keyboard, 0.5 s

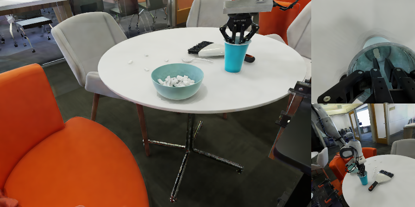R 284 287 733, 5 100 -2, -96 5 27, 16. Camera 372, -4 58 82, 100 7 0

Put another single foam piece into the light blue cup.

> r2 x5
